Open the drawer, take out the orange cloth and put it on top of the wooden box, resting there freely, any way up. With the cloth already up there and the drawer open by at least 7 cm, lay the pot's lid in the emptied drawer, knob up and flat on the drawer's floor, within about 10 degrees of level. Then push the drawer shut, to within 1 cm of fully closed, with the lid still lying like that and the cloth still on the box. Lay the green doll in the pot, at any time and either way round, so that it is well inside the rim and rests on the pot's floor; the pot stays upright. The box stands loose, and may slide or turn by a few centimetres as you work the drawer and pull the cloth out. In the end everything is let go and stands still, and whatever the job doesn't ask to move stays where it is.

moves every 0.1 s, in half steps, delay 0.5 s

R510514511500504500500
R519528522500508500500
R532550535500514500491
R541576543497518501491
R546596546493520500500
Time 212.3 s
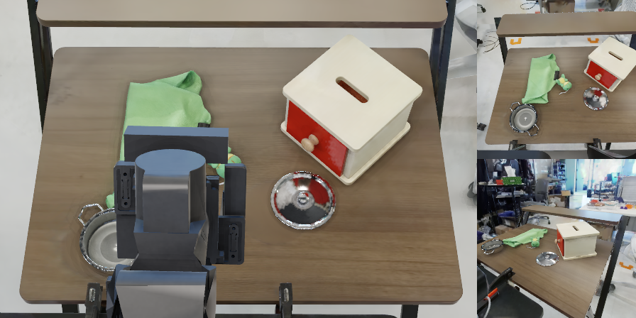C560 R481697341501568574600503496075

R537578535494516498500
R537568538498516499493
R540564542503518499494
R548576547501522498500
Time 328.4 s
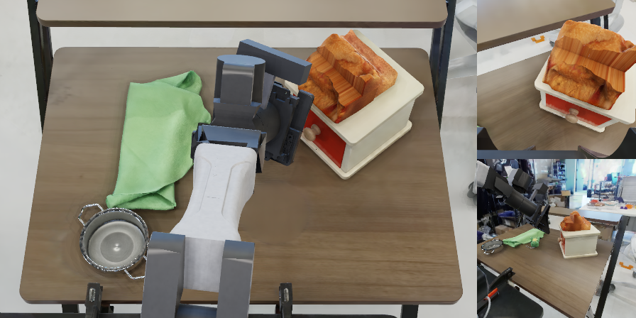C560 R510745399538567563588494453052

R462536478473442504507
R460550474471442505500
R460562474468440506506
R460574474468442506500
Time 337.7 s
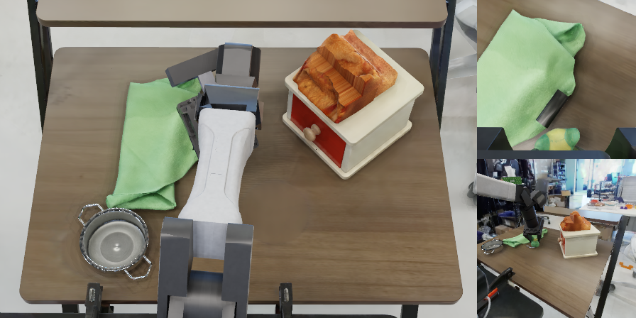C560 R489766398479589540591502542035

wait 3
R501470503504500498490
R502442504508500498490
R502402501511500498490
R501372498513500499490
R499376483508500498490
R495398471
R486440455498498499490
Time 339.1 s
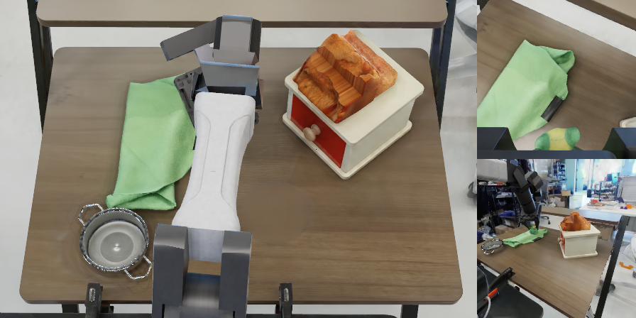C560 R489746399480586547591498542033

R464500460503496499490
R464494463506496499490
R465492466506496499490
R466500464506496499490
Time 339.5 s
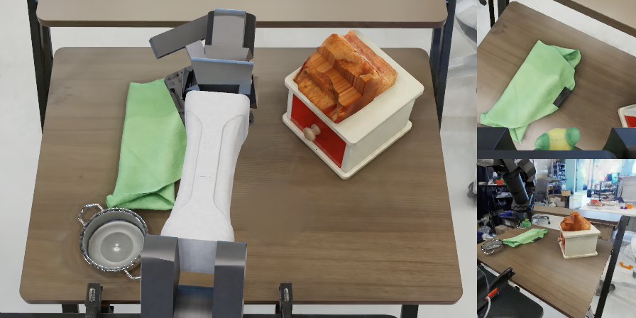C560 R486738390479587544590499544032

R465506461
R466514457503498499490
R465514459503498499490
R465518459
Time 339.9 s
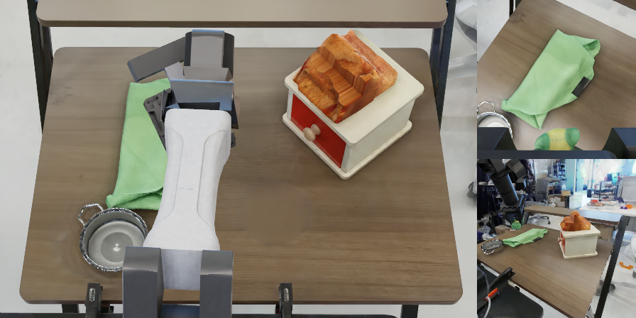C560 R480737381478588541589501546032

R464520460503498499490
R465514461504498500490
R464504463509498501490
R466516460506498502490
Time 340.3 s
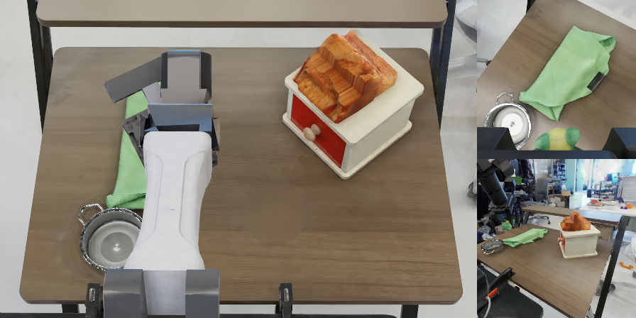C560 R475737373477588541587501549032

R468526461503498499490
R471536467500498500490
R476542471
R483538475498500499490
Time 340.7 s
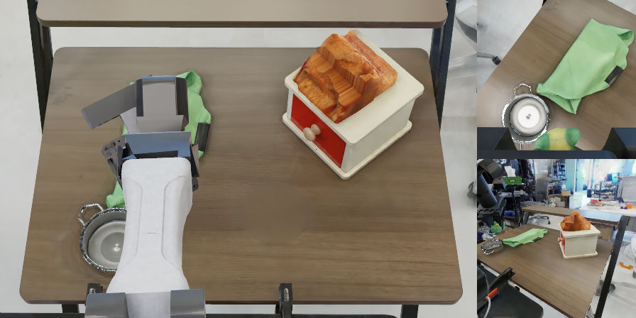C560 R469738365476588540586501551032

R487528483
R489522488501500498490
R490520489
R491522487498500499490
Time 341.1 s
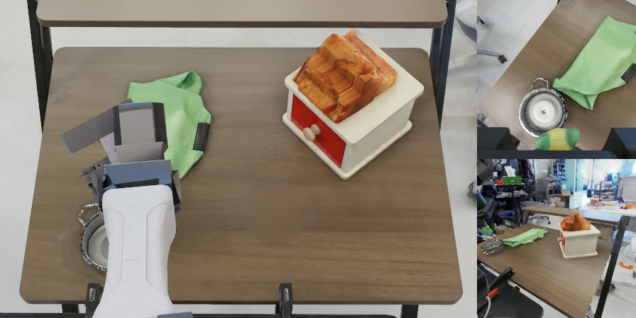C560 R464740357474588540585501553032

R492524486
R494522487
R494524487
R494522487
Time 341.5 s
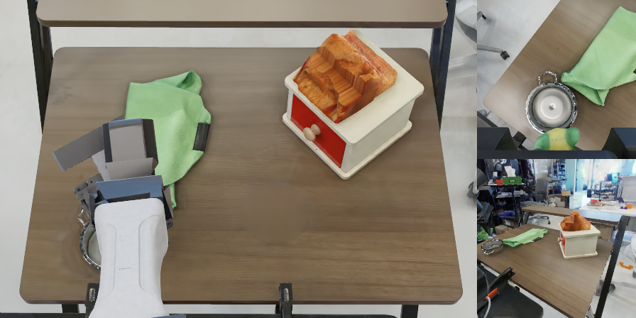C560 R462743354474589538584502554032

R495518492
R496514495
R499512497
R499512497
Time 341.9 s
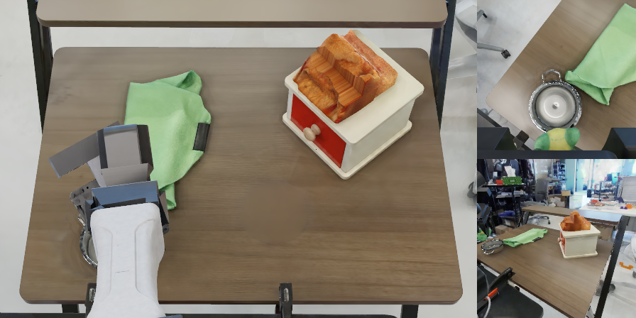C560 R461744352474589537584502554032

R498512496
R498514496
R499512494
R499508497
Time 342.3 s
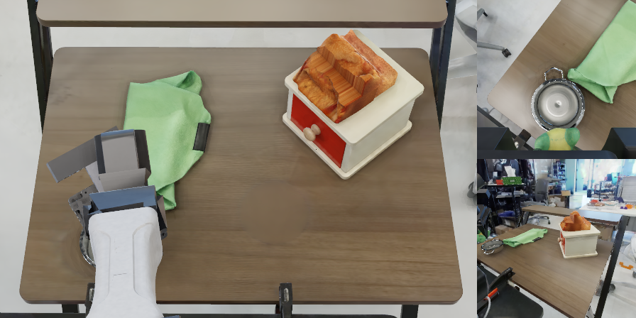C560 R460745351474589537584502554032

hold
hold
hold
hold
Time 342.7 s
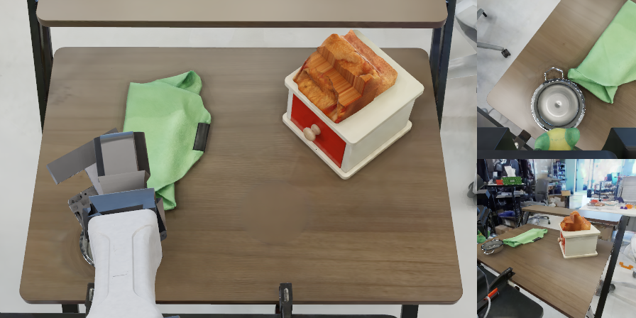C560 R460746351474589538584502554032

hold
hold
R496508507
R490516515
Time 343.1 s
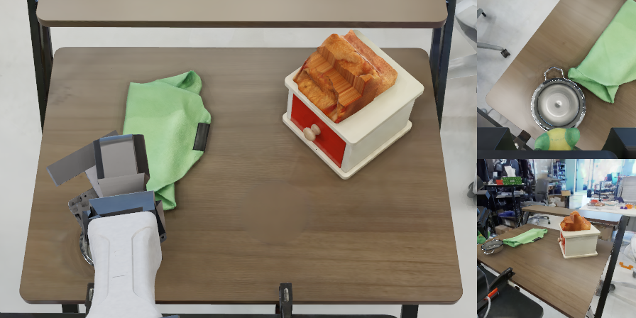C560 R460746351474589538584501554032

R477532535
R467550555
R465560563
R468560561
R481554545
R490552534
R497548524
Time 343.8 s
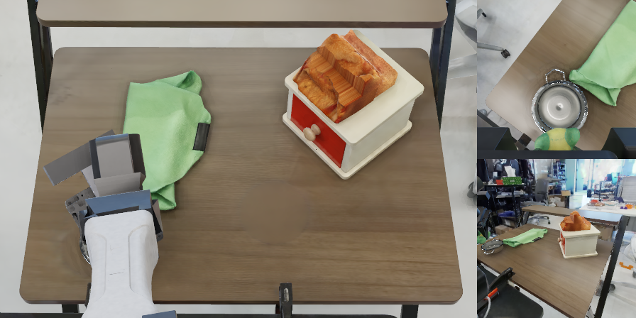C560 R458748353474589538584502554032

R497550519
R498544511
R501542503
R502534497
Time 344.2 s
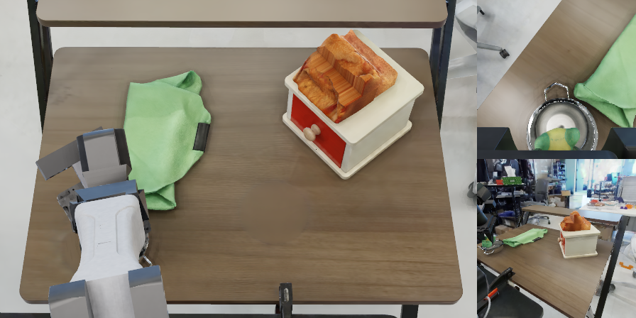C560 R454757359474590536584502554032

R502528497
R502526497494500498514
R503528495494500498512
R503528495492500497512
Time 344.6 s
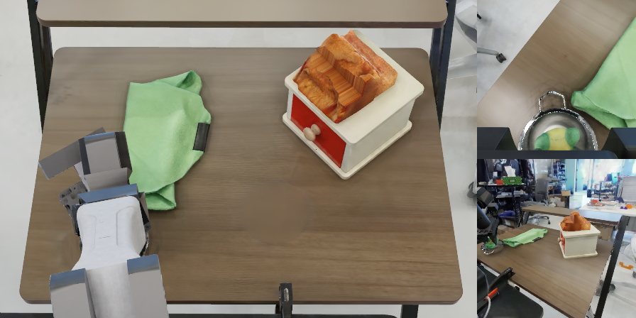C560 R453761362474588539584501554032

R503522495494500498500
R501512498
hold
R500494504
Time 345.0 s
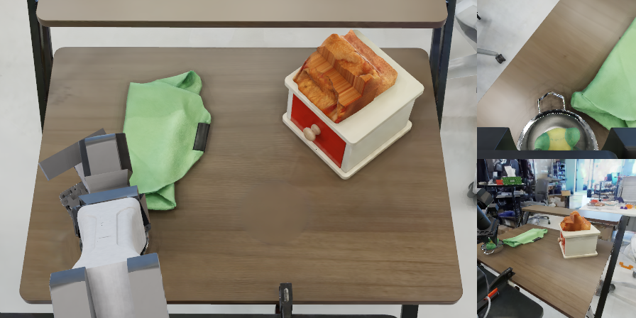C560 R453762362474588540584501554038

R500484504
R498474506
R498452506
R497434505
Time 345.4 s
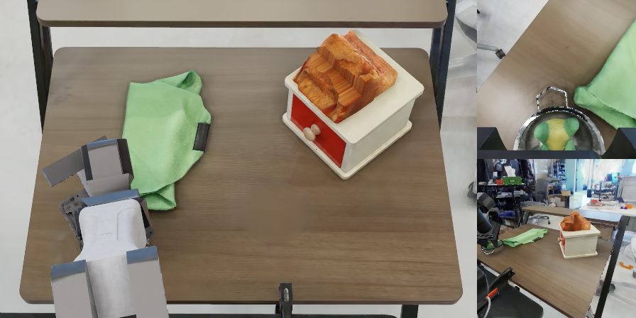C560 R453766361475589537584502554042

R508412488
R518394471
R532390454
R541400443
R539438442
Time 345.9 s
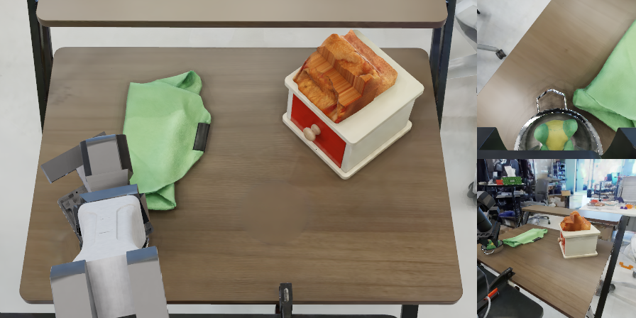C560 R453764362475590536584502554042

R532470447491498499500
R516494460491496499500
R509500468493496500500
R506496475
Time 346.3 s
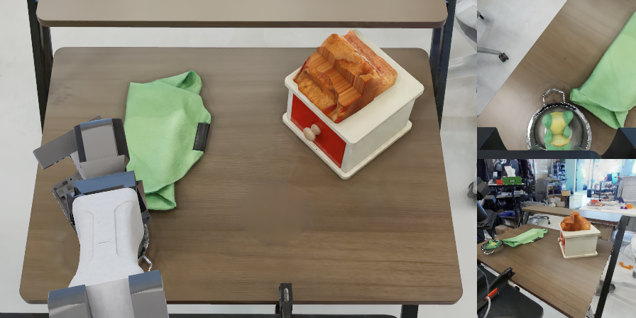C560 R454750360474588539584501554042

R505492482
R502488485
R502488485
R502488489
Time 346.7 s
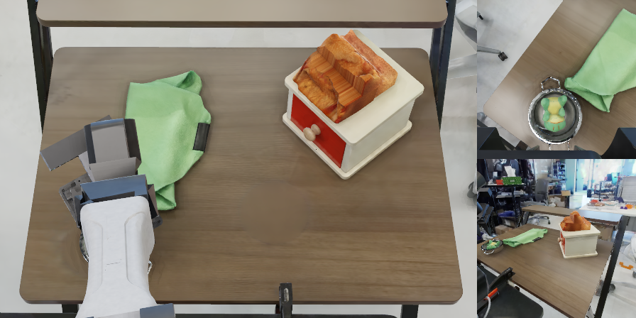C560 R458745355476589539585500553042

R502492494
R502498497
hold
hold
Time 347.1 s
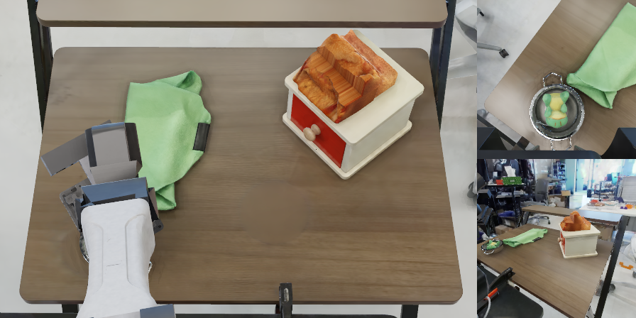C560 R459745354476590537585501553042

hold
hold
hold
hold
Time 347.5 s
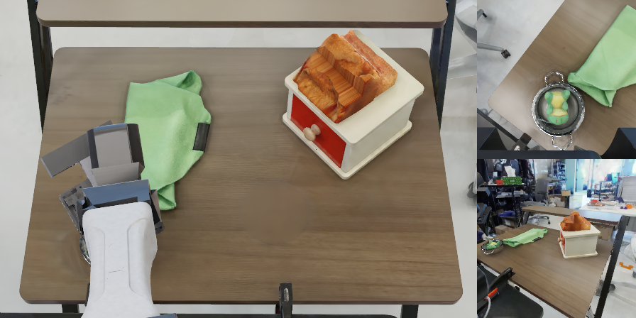C560 R459744353475589537584501554042

hold
hold
hold
hold
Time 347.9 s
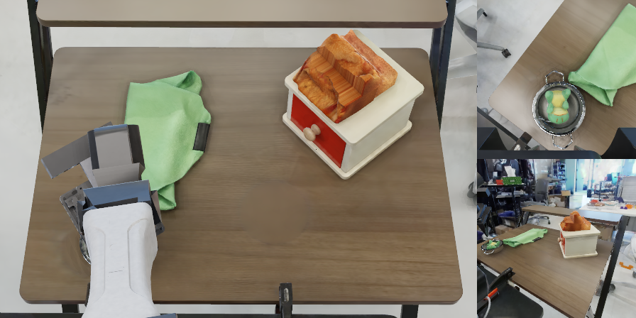C560 R459744352474589537584502554042

hold
hold
hold
hold
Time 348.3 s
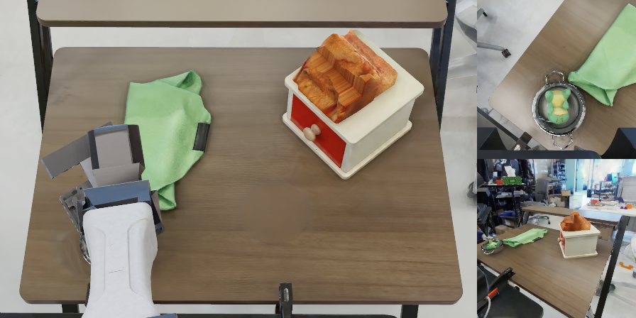C560 R459744352474589537584502554042

hold
hold
hold
hold
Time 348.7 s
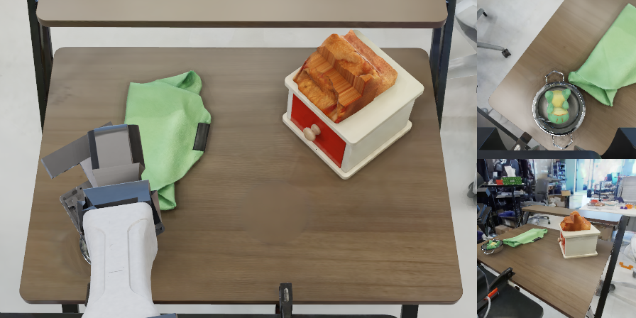C560 R459744352474589537584502554042

done
